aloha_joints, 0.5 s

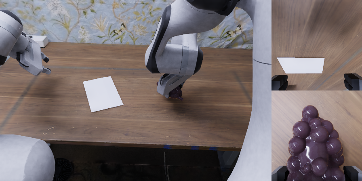R joints 31 25 -19 -132 20 156 -5, 517 -169 73, 1 0 -100, 70 -71 1, 72. L joints 3 22 19 -121 -60 125 -4, 556 362 157, 24 -58 -78, 92 39 0, 77. Camera -150 -2 641, 76 0 -65, 1 -100 2
[0.047, 0.378, 0.330, -2.115, -1.052, 2.174, -0.070, 0.99, 0.534, 0.437, -0.338, -2.306, 0.344, 2.715, -0.087, 0.92]

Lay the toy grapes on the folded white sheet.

[0.048, 0.378, 0.329, -2.115, -1.052, 2.174, -0.070, 0.99, 0.750, 0.418, -0.422, -2.217, 0.318, 2.579, 0.598, 0.85]
